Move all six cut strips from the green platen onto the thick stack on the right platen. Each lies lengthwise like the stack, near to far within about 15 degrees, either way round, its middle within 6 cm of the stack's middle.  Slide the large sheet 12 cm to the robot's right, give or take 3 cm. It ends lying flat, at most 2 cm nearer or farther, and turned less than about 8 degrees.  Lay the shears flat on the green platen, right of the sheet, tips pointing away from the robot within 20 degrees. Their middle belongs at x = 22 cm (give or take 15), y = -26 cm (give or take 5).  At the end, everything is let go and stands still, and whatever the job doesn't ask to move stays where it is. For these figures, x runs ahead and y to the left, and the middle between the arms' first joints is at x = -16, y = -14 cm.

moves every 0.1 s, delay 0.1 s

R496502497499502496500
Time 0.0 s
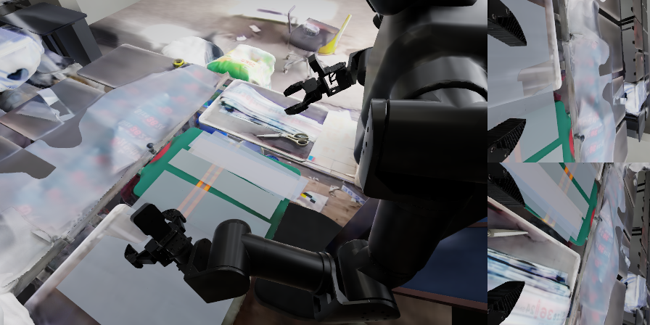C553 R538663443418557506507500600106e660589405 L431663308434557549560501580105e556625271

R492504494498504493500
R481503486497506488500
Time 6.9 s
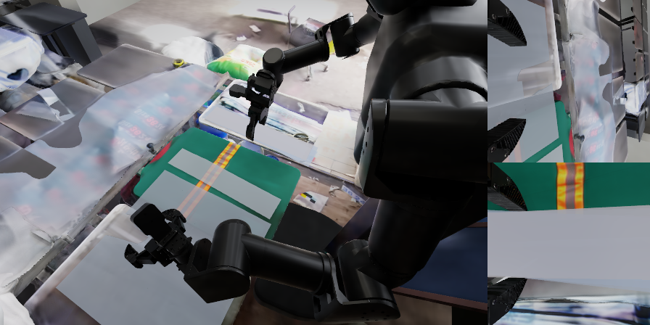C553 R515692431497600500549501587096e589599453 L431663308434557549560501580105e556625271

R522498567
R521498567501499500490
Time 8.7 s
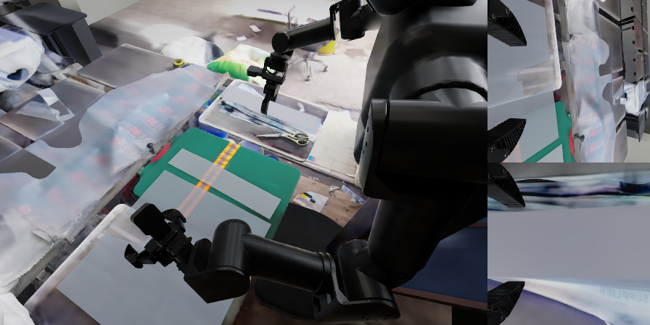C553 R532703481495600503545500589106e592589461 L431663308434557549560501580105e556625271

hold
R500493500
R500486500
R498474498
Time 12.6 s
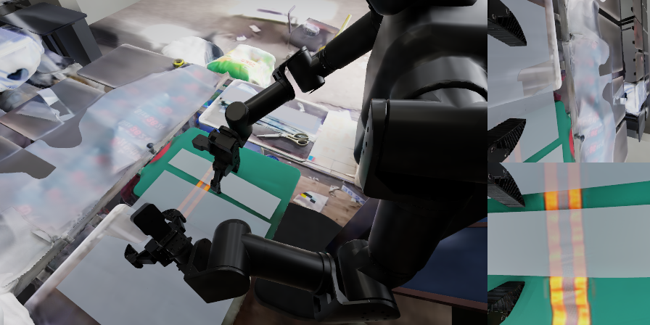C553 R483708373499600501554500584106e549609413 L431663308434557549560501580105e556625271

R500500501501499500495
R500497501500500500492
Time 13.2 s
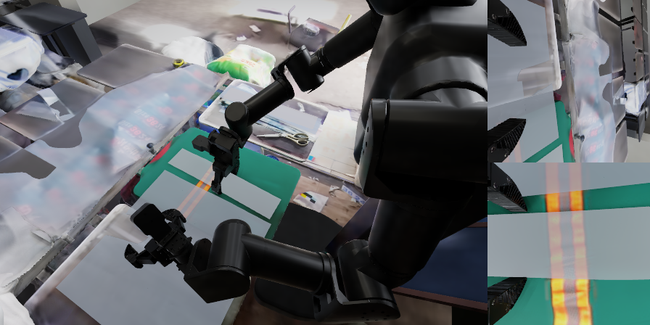C553 R483707372499600501553500585095e549608413 L431663308434557549560501580105e556625271

R501486502500500500495
R499482501500500500495
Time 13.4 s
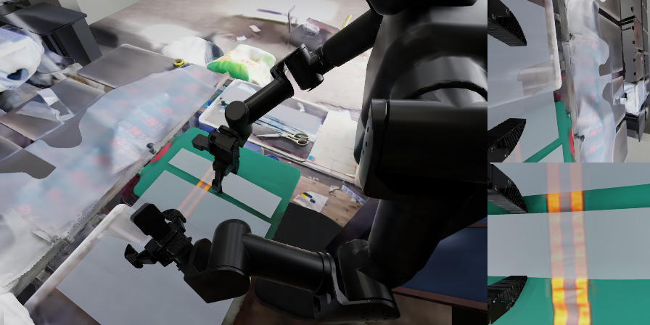C553 R484705373499600501553499585093e549608415 L431663308434557549560501580105e556625271

R498481501500501500495
R498488500500501501505
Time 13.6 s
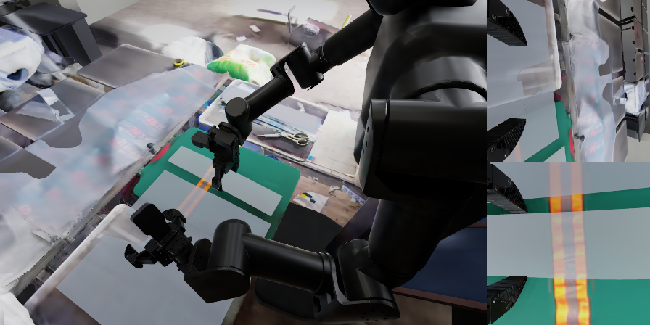C553 R484702373499600501553499585093e549607416 L431663308434557549560501580105e556625271

R498495500e499497506
R500500501e498497504
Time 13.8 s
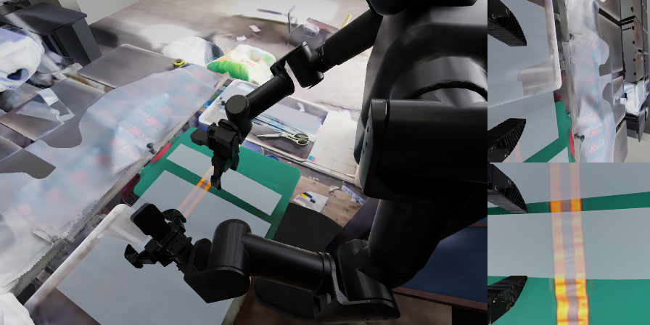C553 R483700373499600501554500584093e549607417 L431663308434557549560501580105e556625271

R500500502
hold
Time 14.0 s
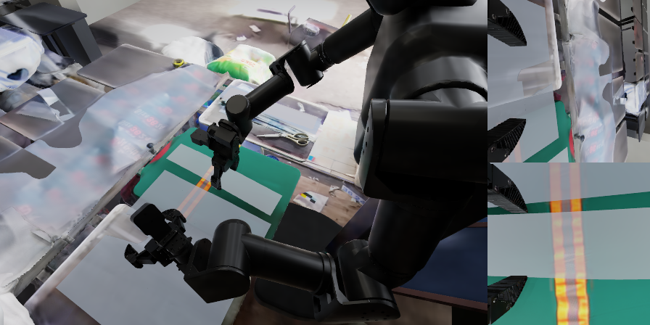C553 R483700373498600501554500584093e549607418 L431663308434557549560501580105e556625271

hold
hold
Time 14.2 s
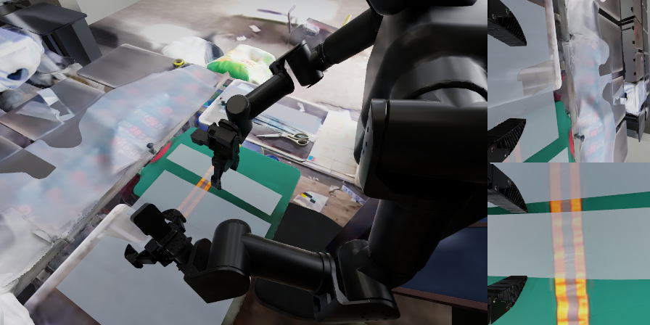C553 R483700373498600501553500585093e549607418 L431663308434557549560501580105e556625271

hold
R501492502
R501484503
R508483518
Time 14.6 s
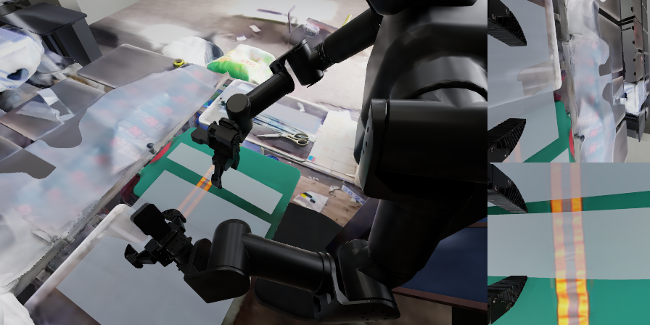C553 R484698374499600502553499585093e550606420 L431663308434557549560501580105e556625271

R515484533 Le498495484
R525492550500499500500e526491547 L504504506499499499460e500495484
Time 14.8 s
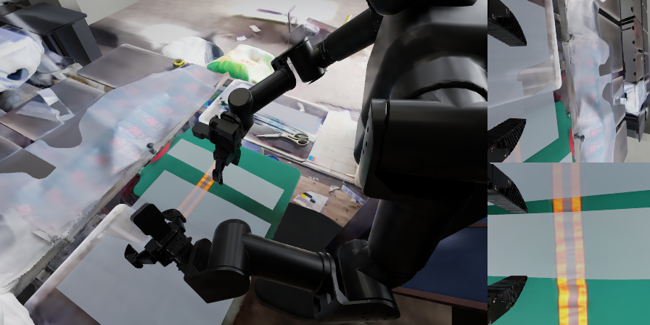C553 R486694378498600502553500585093e552606425 L431662308434557549560501580105e556625270

R529496555e531488549 L510510510498499498460
R531499562 L520518529499499495460
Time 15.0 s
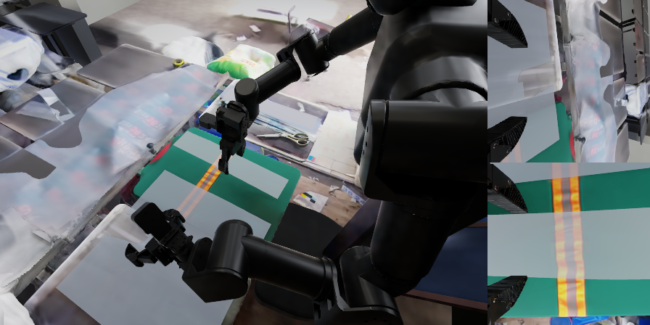C553 R491693389498600501553500585093e558604434 L432664309434558547559502581094e556624268

R531499560501500501500 L528527539497497493460
R531498560 L534531551497497493462e510503513
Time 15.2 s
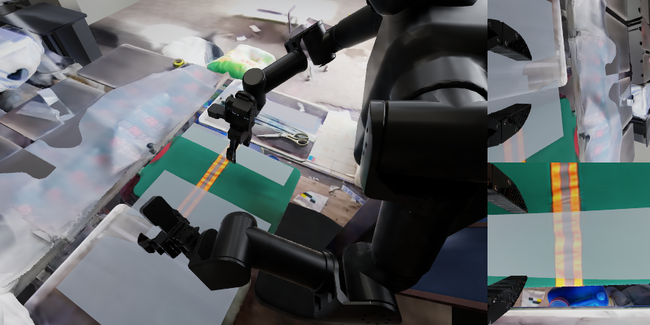C553 R498693401498600502552500585093e566601444 L436668314435562544557502582064e558625270

R532499559500499500500 L536532553497496492472e508502514
R531499561 L538534553496497491485
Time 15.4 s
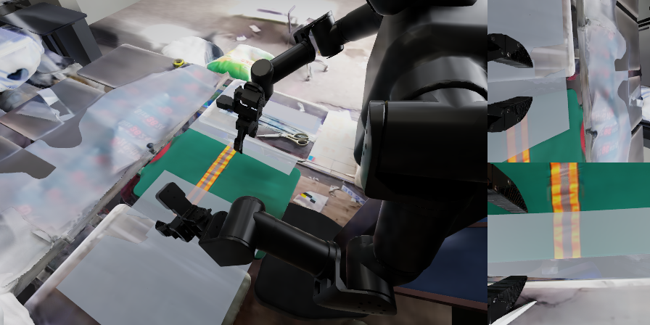C553 R504692414497600502552500586093e573597451 L443675324436566540554501584041e560626275

R531498561501500501500 L537533556497497492495
R530498562e535480520 L532532549497497493500
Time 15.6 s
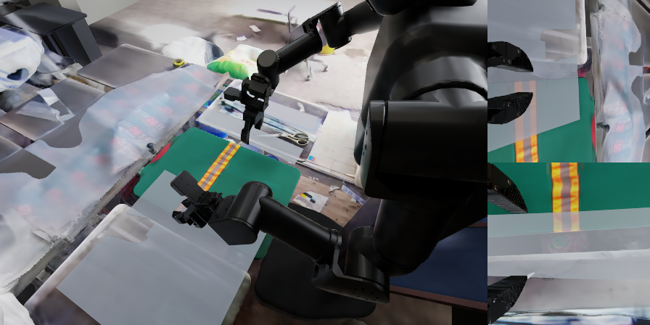C553 R511692426497600502551500586093e580593457 L450681334439571536552501586032e562626280

R532498561e532481516 L529531541497497492500e498501518
R531499562500500500500 L518530525499498495500e494501501
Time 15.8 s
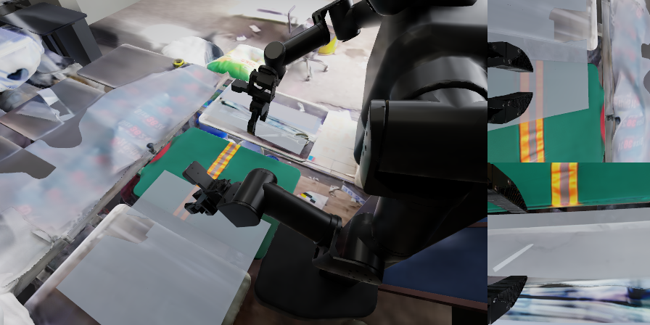C553 R517692438496600502551500586093e587588461 L456688343442575532549500587032e564627287

R531499563 L509530512
R532499564 L505526501
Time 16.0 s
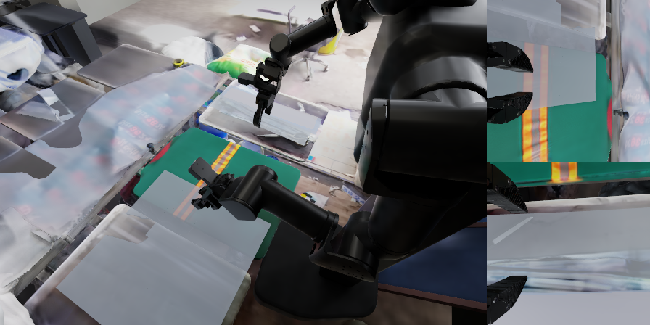C553 R525692453496600501550501587093e593582464 L459695348443576532549499587032e562627288

R531498563502500500500 L504519500
R526501554 L502514499e489500484
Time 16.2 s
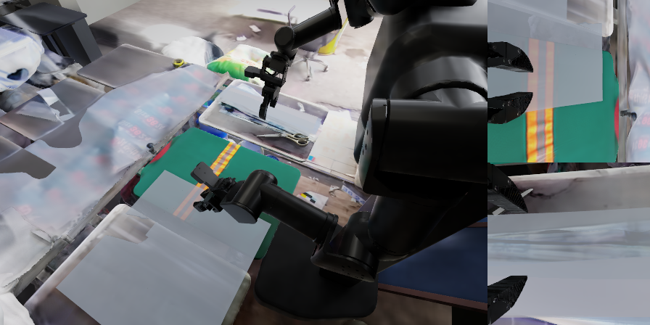C553 R530692463496600501550501587093e596579466 L460698349444576532549499587032e562627287

R521505544 L501512499e487500481
R512515525 L500507497
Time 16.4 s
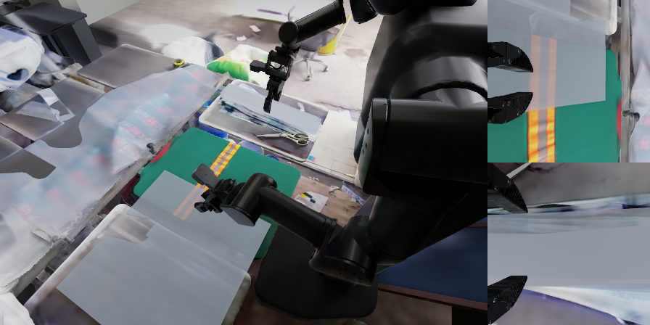C553 R535692473495600502549500587093e598577467 L460700349444576532549499587032e560627285

R507523511 L502505497
R502521498e497516494 L503505497
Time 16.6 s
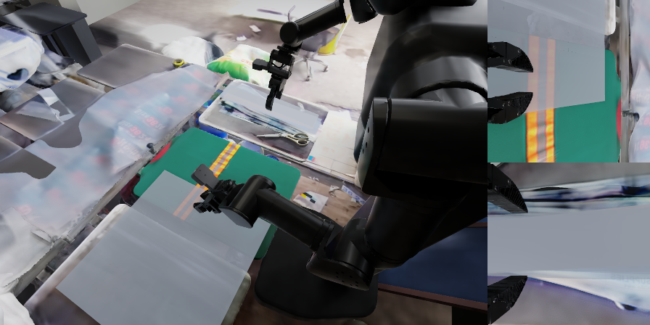C553 R537695478495600503550499587093e598577466 L459701349443576532549499587032e559627284

R502515499e499512495 L503505497e489499483
R499507499499501501514 L503505496e486498479
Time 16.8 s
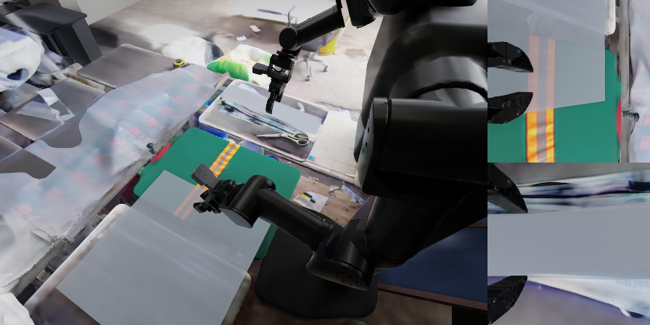C553 R538699478496600503549499587093e597580465 L459701349443576532548499587032e558627283

R499502500500500501513 L503504497
R500501500500500500510 L503504497
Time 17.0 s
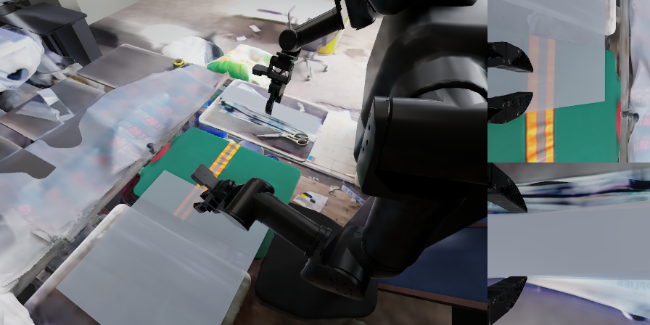C553 R537700478495600503550500587098e597581465 L459701349443576533549499587032e556627279

R500500500500500500505 L503504497
L504504497
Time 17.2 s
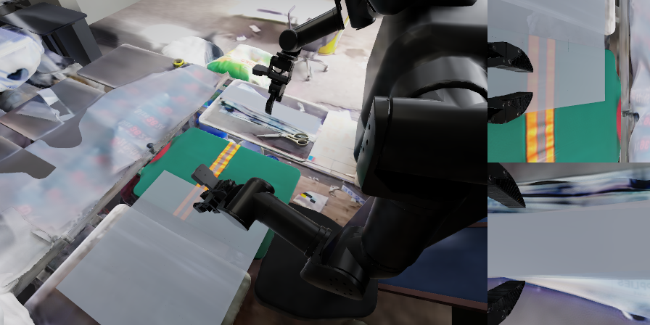C553 R537700478495600503550500587105e597581465 L459701349443576532549499587032e556627279

L504504497
L504504497
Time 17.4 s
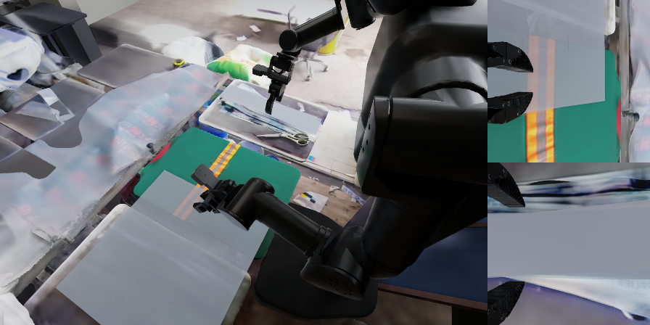C553 R538700478495600503550500587106e597581465 L459701349443576532549499587032e556627279

L503504497
L503504497
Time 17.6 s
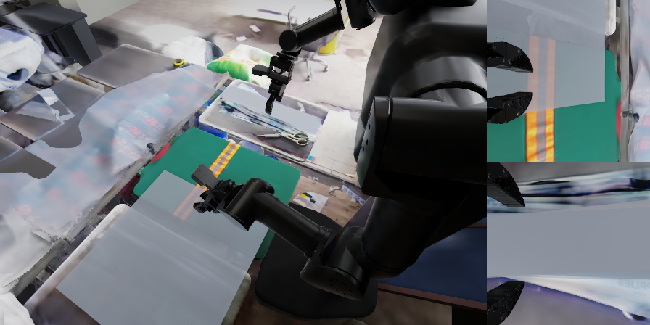C553 R537700478495600503550500587106e597581465 L459701349443576532549499587032e556627279

L503504497
L503504497
L503503497
L503503497
L503504497
L503504497
R500494500 L504504501
R500487500 L506505505
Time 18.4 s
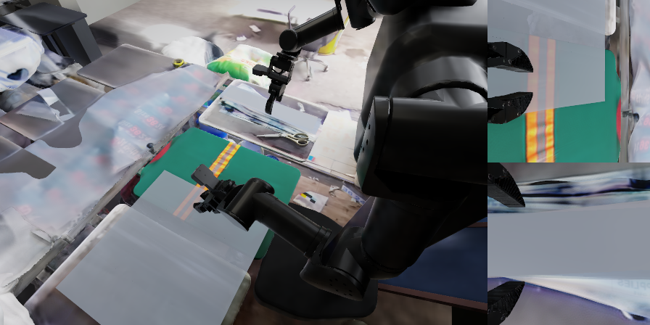C553 R537700478495600503550500587106e597581465 L459701349443576532549499587032e556627279

R501478496500499500500 L508505510
R501472490500497500500 L510505515e490499496
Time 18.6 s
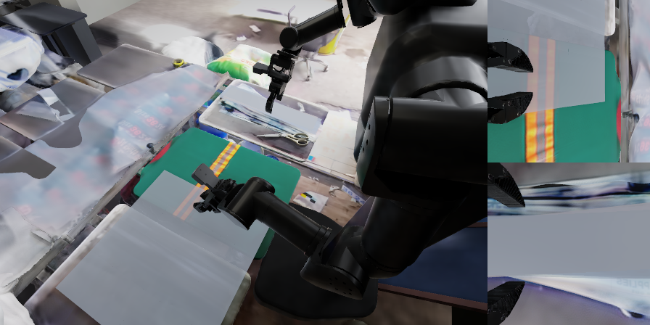C553 R538697477495600503550500587106e598579466 L459701350442576531548500588032e555627280

R504481473500490499460 L512505518e488499495
R507492458500484499460 L512505517
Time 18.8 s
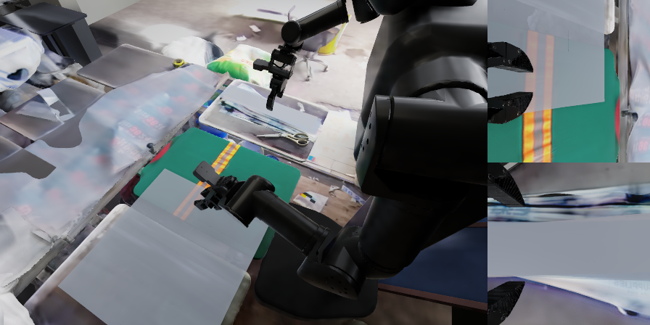C553 R538691474495600503547500588104e601576467 L459701352442575531547500588032e554627279

R510499444499481498460 L514505519
R513501441499480498460 L515505519
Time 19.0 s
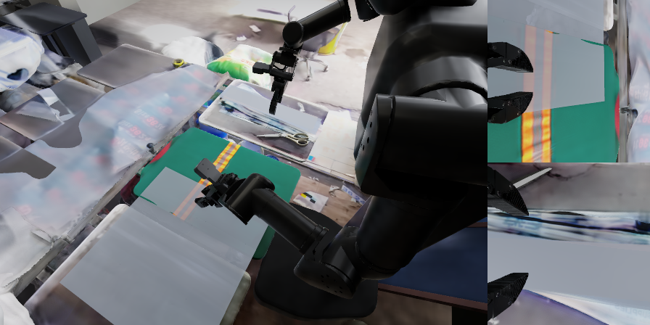C553 R538690465496600502535499594078e602575467 L460701355442575531548501588031e553627280

R512501441499481498476 L514505518e491500499
R511501444499482498486 L514505518e488499497
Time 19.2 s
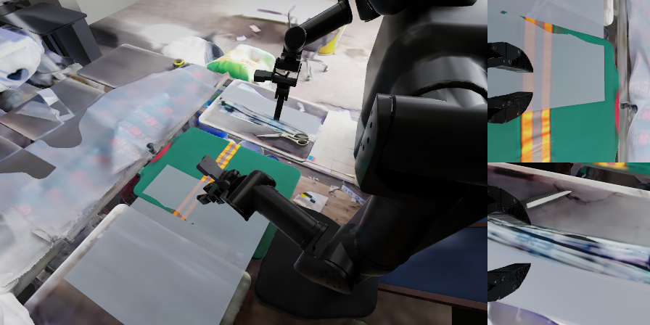C553 R541690450497600502519499598051e602576466 L462701359442576531547500588031e552627281

R508503457499485499495 L512505516
R506504469499488499500e498514494 L513505518
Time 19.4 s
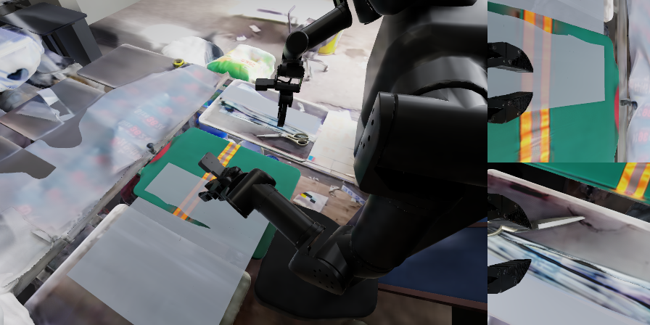C553 R542690443497600501510499599047e602578466 L463701361442575531547501588031e550627281

R505507482500494499500e499514494 L514505518
R502509488 L514505518e491499502
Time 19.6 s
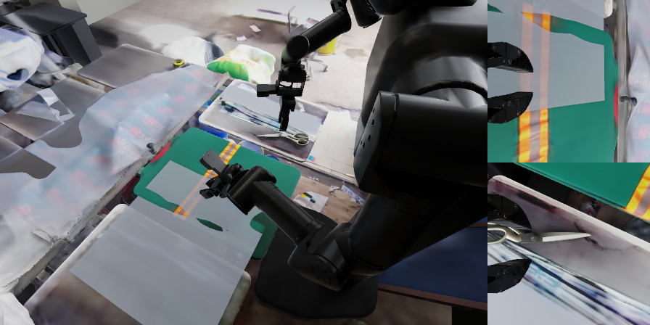C553 R543691438498600500503500600046e601580465 L464701364442575531548500588031e550627282

R502506496 L514505517e488499500
R501503499 L512505516
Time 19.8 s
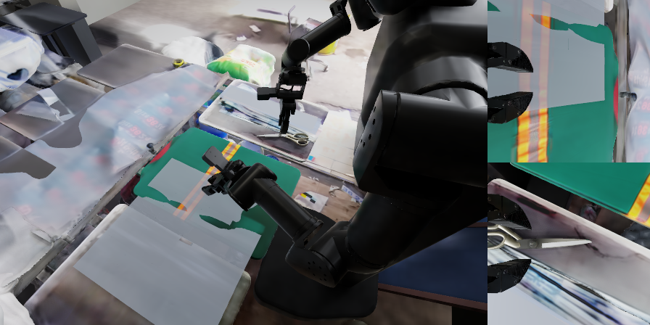C553 R543692435498600500502500600046e601582464 L465701367442575531547500588031e548627283

R501502501 L513505517
L514505517
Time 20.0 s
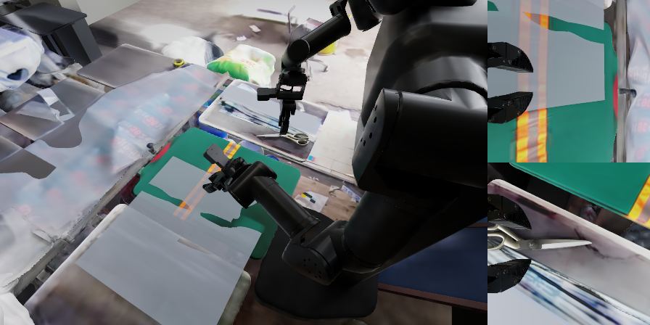C553 R543693435498600500502500600046e601582464 L466701370442575531548500588031e547627284

L514505516e491499503
L514505516e488499502
